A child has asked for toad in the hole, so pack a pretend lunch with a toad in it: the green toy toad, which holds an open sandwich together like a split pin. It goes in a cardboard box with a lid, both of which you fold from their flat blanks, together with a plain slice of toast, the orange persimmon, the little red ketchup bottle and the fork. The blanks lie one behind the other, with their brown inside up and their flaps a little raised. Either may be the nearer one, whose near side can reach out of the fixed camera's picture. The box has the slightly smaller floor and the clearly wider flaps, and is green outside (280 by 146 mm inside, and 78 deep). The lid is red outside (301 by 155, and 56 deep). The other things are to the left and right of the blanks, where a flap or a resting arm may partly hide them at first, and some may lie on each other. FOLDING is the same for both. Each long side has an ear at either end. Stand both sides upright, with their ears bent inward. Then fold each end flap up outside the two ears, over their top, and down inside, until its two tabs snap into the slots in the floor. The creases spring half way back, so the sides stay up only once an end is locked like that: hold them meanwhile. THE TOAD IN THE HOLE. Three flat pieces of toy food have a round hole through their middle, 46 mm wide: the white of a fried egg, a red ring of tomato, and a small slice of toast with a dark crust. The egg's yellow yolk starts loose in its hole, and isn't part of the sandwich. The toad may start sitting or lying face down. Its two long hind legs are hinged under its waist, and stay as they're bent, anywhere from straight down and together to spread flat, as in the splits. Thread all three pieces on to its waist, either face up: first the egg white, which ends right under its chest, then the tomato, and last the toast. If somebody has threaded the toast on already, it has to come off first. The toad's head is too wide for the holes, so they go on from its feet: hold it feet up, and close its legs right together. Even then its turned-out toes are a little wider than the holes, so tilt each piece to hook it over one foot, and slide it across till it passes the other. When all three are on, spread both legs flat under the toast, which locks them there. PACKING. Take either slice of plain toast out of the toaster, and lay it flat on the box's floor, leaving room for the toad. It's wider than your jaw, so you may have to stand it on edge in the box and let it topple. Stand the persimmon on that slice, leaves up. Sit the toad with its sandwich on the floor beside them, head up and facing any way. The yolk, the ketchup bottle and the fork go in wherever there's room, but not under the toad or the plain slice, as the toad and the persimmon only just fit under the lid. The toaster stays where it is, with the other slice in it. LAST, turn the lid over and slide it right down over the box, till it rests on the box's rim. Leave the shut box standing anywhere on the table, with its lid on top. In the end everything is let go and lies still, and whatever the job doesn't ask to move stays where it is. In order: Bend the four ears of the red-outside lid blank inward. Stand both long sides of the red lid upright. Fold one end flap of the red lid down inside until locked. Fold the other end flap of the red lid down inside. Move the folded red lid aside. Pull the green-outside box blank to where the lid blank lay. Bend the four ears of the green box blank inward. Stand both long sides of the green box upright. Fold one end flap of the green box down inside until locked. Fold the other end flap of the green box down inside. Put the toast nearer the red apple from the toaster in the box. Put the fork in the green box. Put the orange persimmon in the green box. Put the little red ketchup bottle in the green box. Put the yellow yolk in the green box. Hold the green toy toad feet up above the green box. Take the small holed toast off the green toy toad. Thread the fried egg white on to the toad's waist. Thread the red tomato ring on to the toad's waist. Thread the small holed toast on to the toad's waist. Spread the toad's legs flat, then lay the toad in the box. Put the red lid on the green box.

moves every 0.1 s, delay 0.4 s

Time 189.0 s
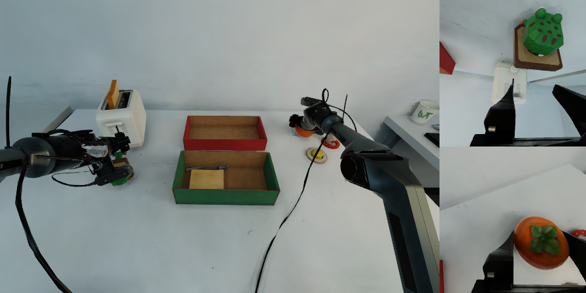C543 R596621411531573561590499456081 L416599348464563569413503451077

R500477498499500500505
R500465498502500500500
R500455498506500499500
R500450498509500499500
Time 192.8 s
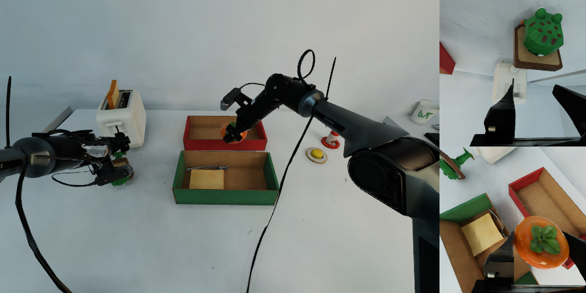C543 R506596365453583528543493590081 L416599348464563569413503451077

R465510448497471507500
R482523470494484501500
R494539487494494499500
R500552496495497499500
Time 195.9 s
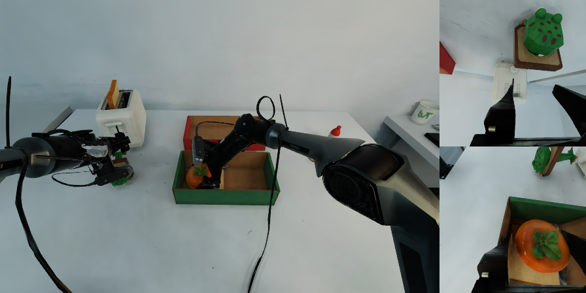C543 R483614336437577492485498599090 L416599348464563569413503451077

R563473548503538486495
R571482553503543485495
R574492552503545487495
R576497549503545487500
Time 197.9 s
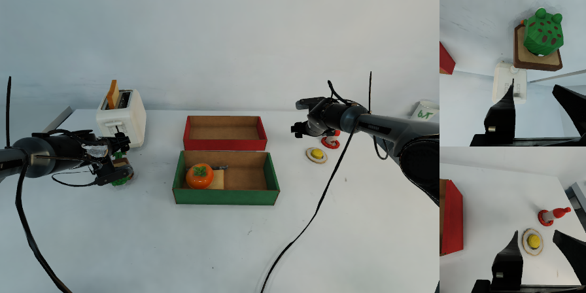C543 R596604383542567561590477463065 L416599348464563569413503451077

R505487504506500501500
R498490503503498500500
R498490503503498499500
R498490502
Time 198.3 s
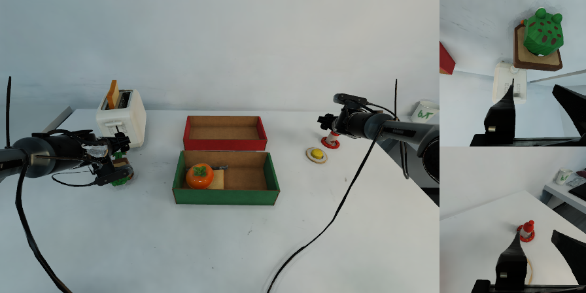C543 R612598385549554568582498443062 L416599348464563569413503451077

R498490502
R499491502
R498491502
R498491502
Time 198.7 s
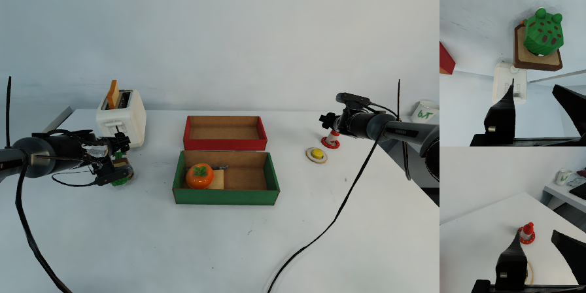C543 R612598385547554569583498444062 L416599348464563569413503451077

R498491502
R498491502
R498491502
R498491502
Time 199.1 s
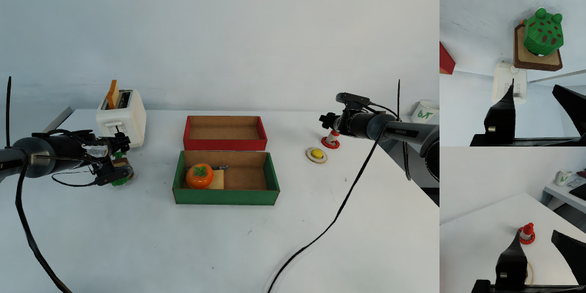C543 R612598385548554570583498444062 L416599348464563569413503451077

R499492501
R499494501
R499494501
R499494501
R499494501
R499494501
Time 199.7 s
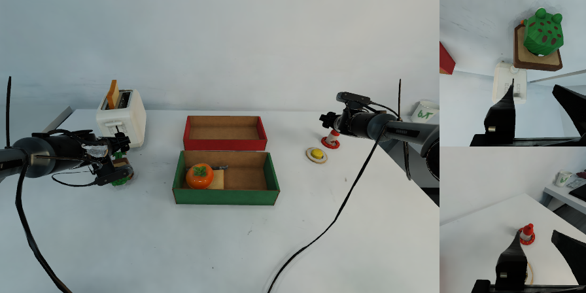C543 R612597385547553570583499445062 L416599348464563569413503451077

R499494501
R499494501
R499495501
R499497501
R499497501
R499497501
R499497501
R499497501
R499497501
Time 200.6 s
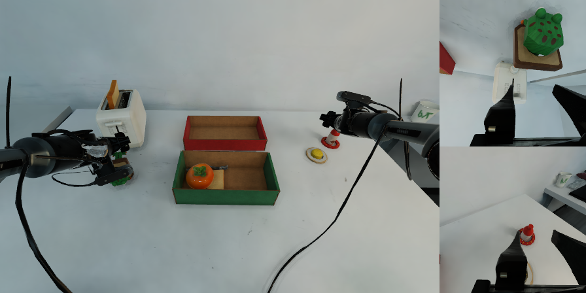C543 R612596385547553571584499445062 L416599348464563569413503451077

R500497501
R500497501
R500498500
R499498501
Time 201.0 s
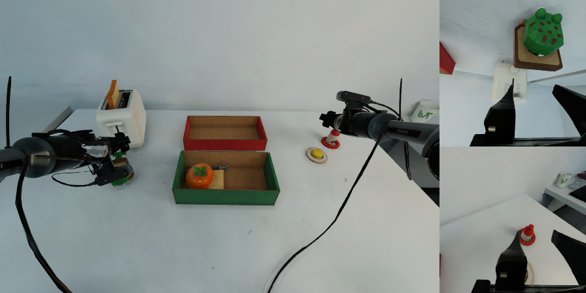C543 R611596386547553571584499445062 L416599348464563569413503451077

R499498501
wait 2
R503511503498498501500
R506523505497496502500
R508534507495495503500
R511542507494494503500
R513538511495496502500
R514531516
R514524518
R514522518
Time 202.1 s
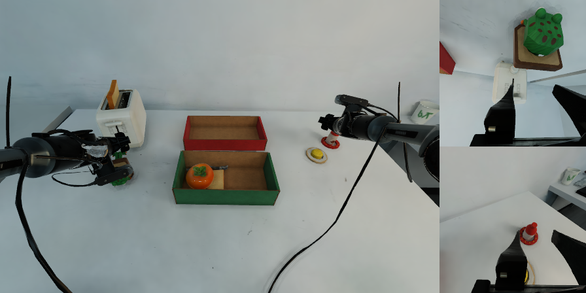C543 R612604387541556571587499450062 L416599348464563569413503451077

R512517514
R510514510
R508508506
R506505503
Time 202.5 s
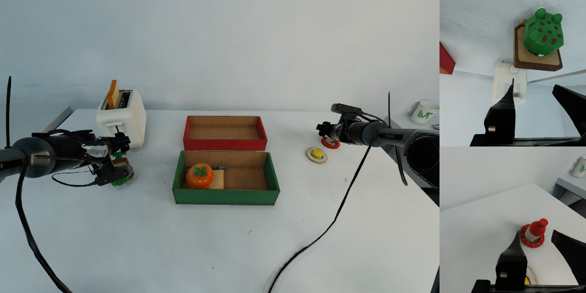C543 R615613392539558571588499453062 L416599348464563569413503451077

R505503501501501500495
R505503501500501500495
R505503500500501500490
R505504500499501500490
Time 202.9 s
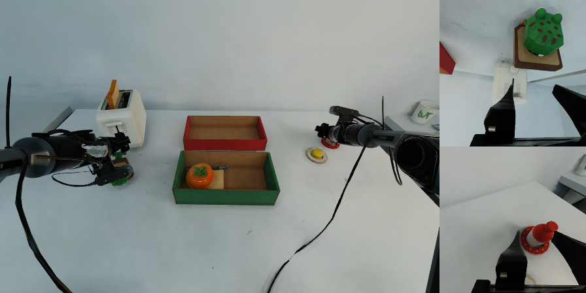C543 R616616395539558571588499453062 L416599348464563569413503451077

R505504500499501500490
R505504500500501500490
R505504499500501500490
R505504500500501500490
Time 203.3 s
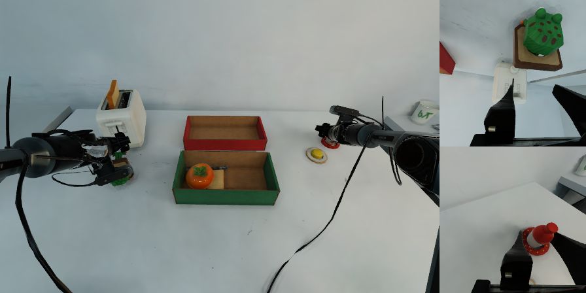C543 R616615395539558572588500452048 L416599348464563569413503451077

R504505499499501500490
R505505499499501500490
R504505499499501500490
R504505499499501501490
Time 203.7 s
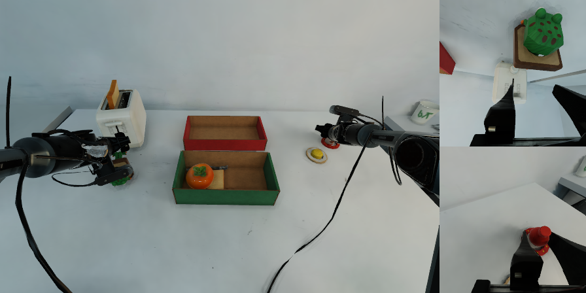C543 R616615395539557572588499453035 L416599348464563569413503451077

R504505499499501501495
R504506499499501500495
R504493499499501500495
R504480498499501500505
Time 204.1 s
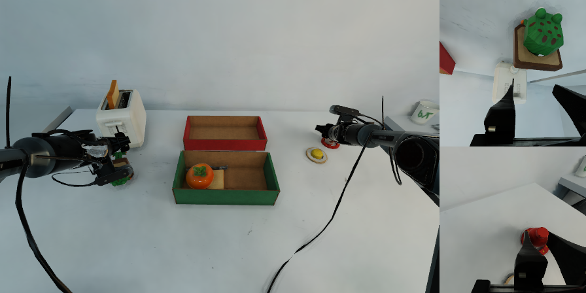C543 R616615395539557572588500453032 L416599348464563569413503451077

R504459498
R504439499
R505451499
R506474498
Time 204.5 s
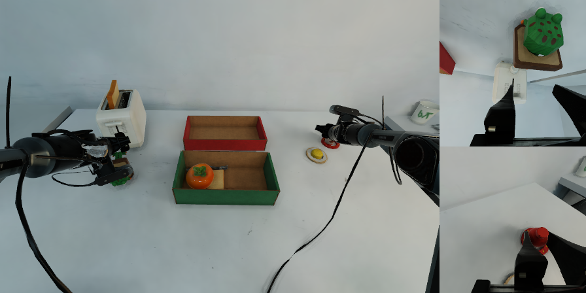C543 R616614395539559571588499453032 L416599348464563569413503451077

R505495497
R505503497
R505502498
R505502498
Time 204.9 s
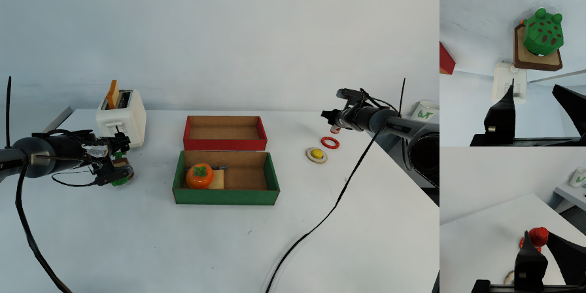C543 R616598396539557572588499453032 L416599348464563569413503451077

R505502498
R505502498
R505502498
R505502498
R505501498
R505501499
R504501499
R505501499
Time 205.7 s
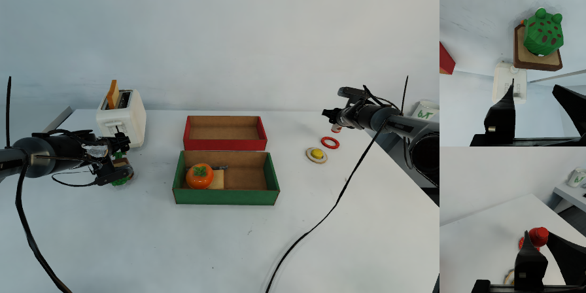C543 R617599395539558571588499452032 L416599348464563569413503451077

R505501499
R504501499
R505501499
R505501499
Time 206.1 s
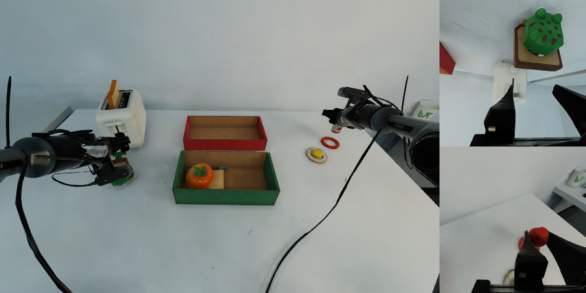C543 R617599395540558571588499452032 L416599348464563569413503451077

R504501499
R504501499
R478492499504503512500
R451483498508504523500
R428482495509506532500
R413486493508505536500
R412496488504505537500
R415503484501506538500
R417506479497507538500
R418507477495506537500
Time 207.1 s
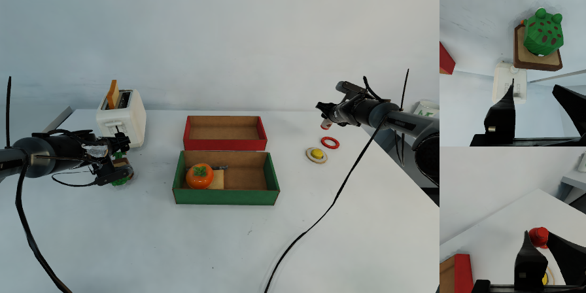C543 R599593394527561575582527449032 L416599348464563569413503451077

R418506472493506537500
R419505469492506536500
R420503465490506535500
R421502463488506535500
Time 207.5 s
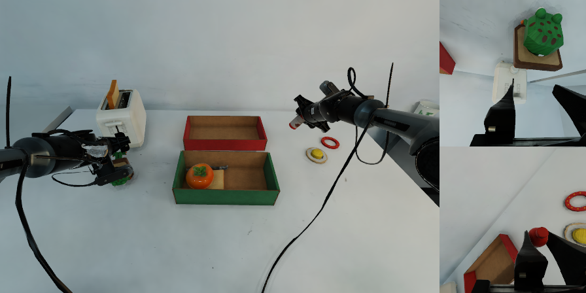C543 R572594389505568574560557444032 L416599348464563569413503451077

R423502459486506534500
R425502457484506533500
R427504452481506532500
R429506450479506531500
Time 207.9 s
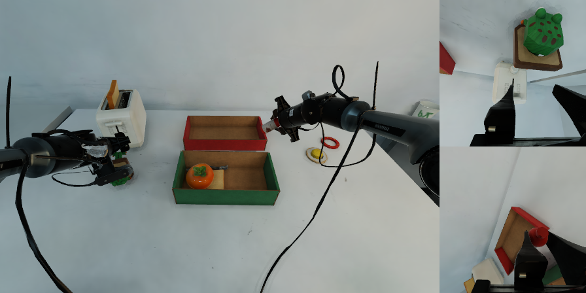C543 R546595379482572567532569435032 L416599348464563569413503451077

R432512446476507529500
R435518444474507526500
R457527462481505517500
R478533482489503509500
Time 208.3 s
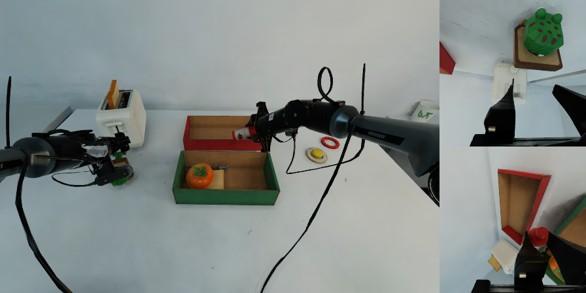C543 R522596364461573556504562422032 L416599348464563569413503451077

R492537498495502503500
R497538505
R499526505
R500514503
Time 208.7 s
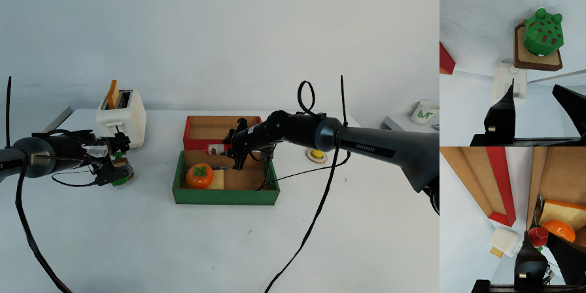C543 R505602350447574542488543410032 L416599348464563569413503451077

R500506502
R501505502
R501505501
R501505501
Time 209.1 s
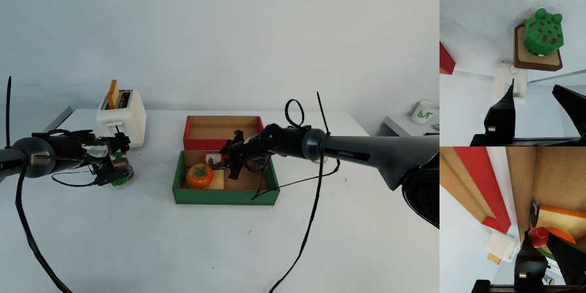C543 R504610351447574542487541410032 L416599348464563569413503451077

R501505501
R501505501
R501505501
R501505501
R501504501
R501503500
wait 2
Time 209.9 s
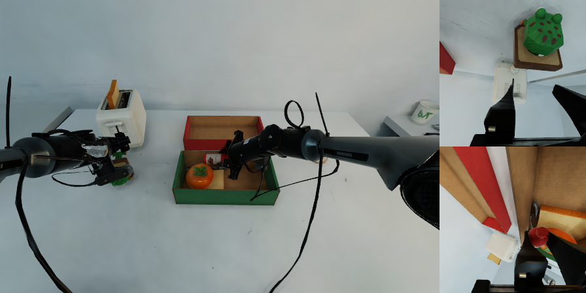C543 R504611351447574542486542410032 L416599348464563569413503451077

hold
hold
R499507501
R498512502
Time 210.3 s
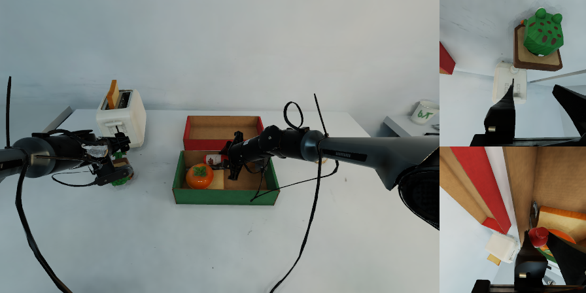C543 R505611351447574542486541410032 L416599348464563569413503451077

R497515502
R497513501
R496510500
R495508500
R495507500
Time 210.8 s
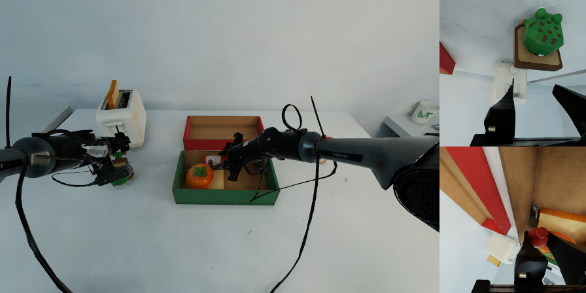C543 R504614352448574542486541410032 L416599348464563569413503451077

R496505500
R496505499
R496505499
R496503499501499500514
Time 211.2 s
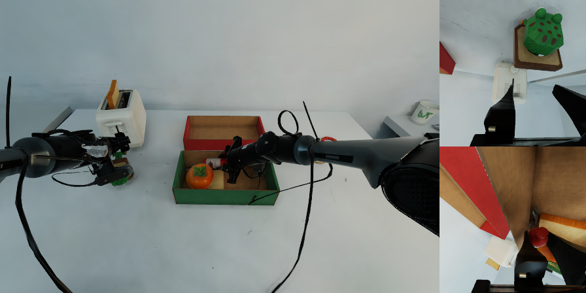C543 R504618352448574542485541410032 L416599348464563569413503451077

R497502498500499500510
R497500498500499500505
R497500498
R497500498
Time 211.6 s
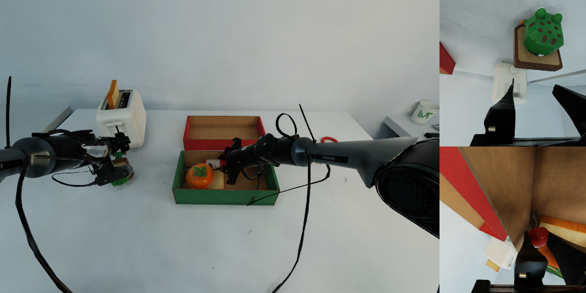C543 R504619353448574543485541410036 L416599348464563569413503451077

R497500498
R497500498
R497500498
R497500498
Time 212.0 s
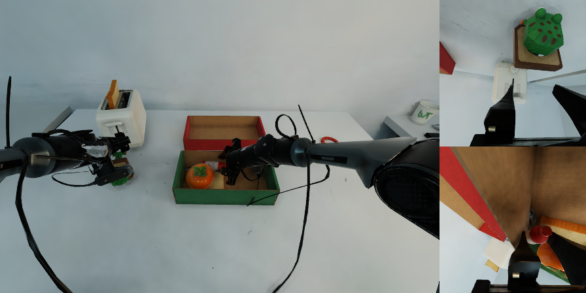C543 R504619353448574543486542410042 L416599348464563569413503451077

R497500498
R498500498
R498500499
R498500499
R498500499
R498500499
R498499499
R498499499
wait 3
R505488494
R511476488
R514456487
R512441487
R528449505507491491500
R544461523515483482500
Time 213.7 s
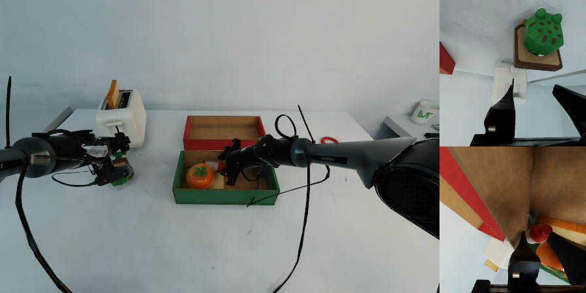C543 R504618351448574543486542410042 L416599348464563569413503451077

R560475534520476473504
R567482535521473469500
R572487531519471466505
R575490528516471465500
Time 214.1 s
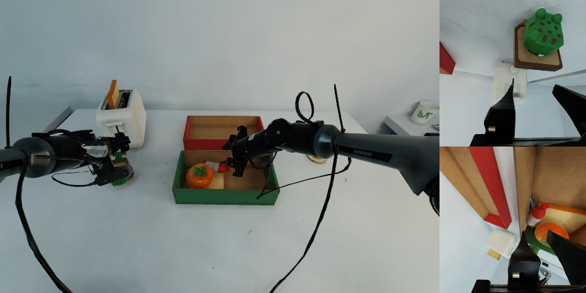C543 R510602351449575543496548412042 L416599348464563569413503451077

R581497523512471464505
R585502520508471463500
R590507514504471463500
R592510509500471463500
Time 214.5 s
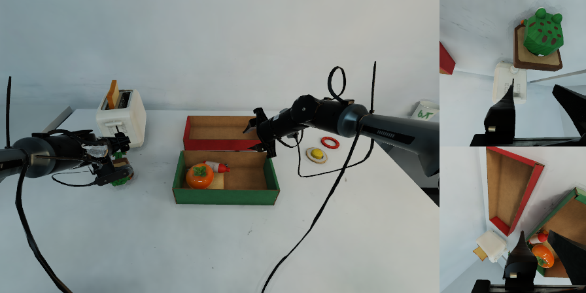C543 R535596364463580547544559433048 L416599348464563569413503451077

R594513502496471465505
R594515497493471466505
R594517490489471469505
R593518485486472471500
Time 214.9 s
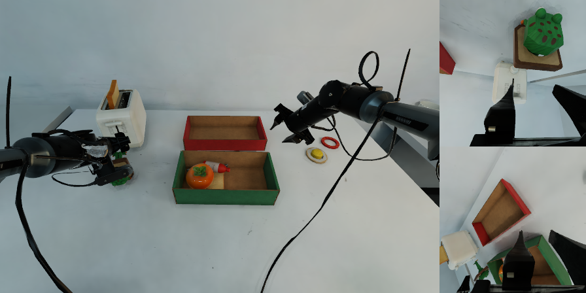C543 R562598370482589543582538456052 L416599348464563569413503451077

R563512487489481481500
R534505491493490490500
R512500496497497496500
R504497498
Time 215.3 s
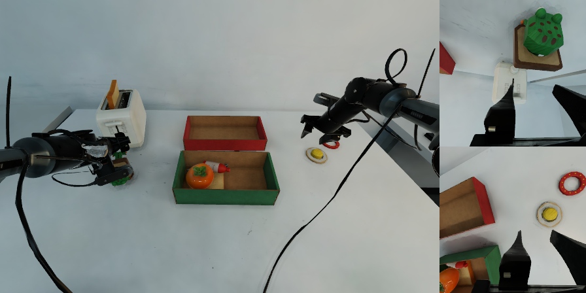C543 R587603369499595532598508480057 L416599348464563569413503451077

R503498498
R503498498
R503498498
R503498498
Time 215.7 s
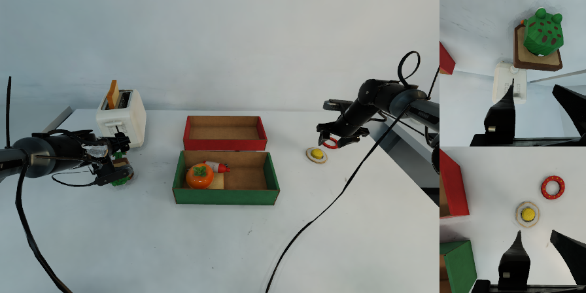C543 R596605367504596527599500488057 L416599348464563569413503451077

R502498498
R502498499
R502498499
R502498499
R502499499
R502499499
R501499499
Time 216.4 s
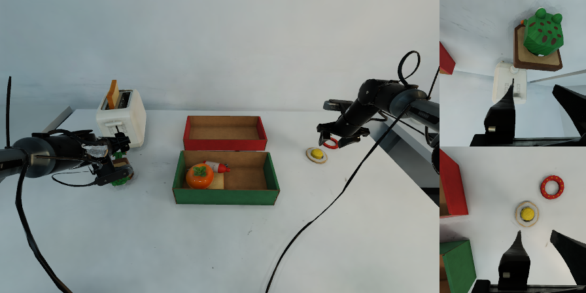C543 R596605367504596527599499488057 L416599348464563569413503451077

R501499499
hold
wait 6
R501508512
R503517523
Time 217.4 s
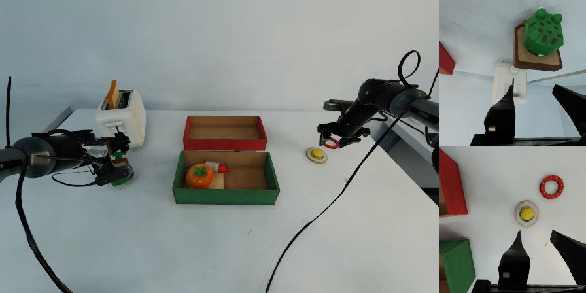C543 R596605366505596526599498488057 L416599348464563569413503451077

R504526530
R504530531
R502528520
R501524510
R500524503
R500525504
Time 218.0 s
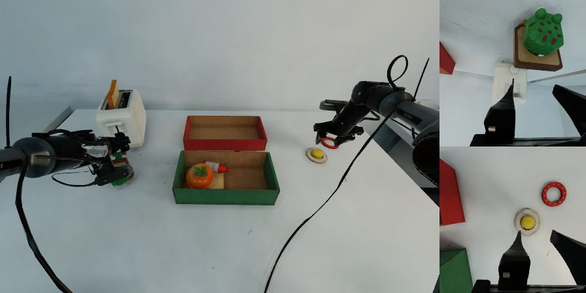C543 R597611375505596527599498489057 L416599348464563569413503451077

R500524503
R500521502
R500516502
R500513502
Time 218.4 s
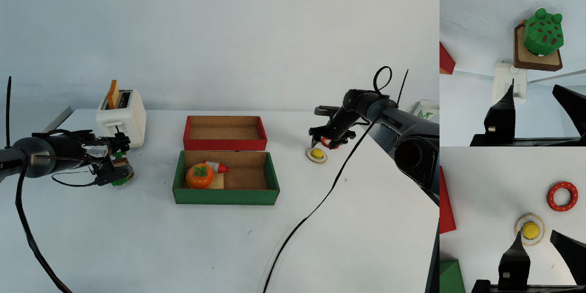C543 R597618377504597526599498489057 L416599348464563569413503451077

R500509502
R500507502
R500505501501500500495
R500504501501500501495
